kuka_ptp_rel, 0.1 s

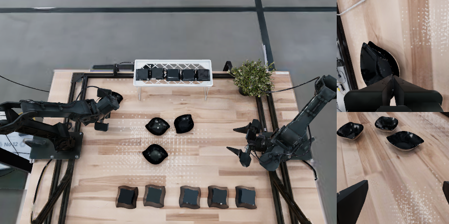R joints 47 34 15 -37 56 53, -2 -251 115, 35 79 -51, 91 -41 0, 79. L joints 28 71 22 -16 -29 -135, 178 286 40, 59 -10 -80, -79 14 -60, 0. Camera -303 10 1049, 41 0 -91, 0 -100 0

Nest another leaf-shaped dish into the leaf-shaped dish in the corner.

R: GRIP(79.8)
L: PTP_REL {A1 -0.14, A2 0.26, A3 -0.03, A4 -0.05, A5 -0.20, A6 -0.37}
L: GRIP(0.0)
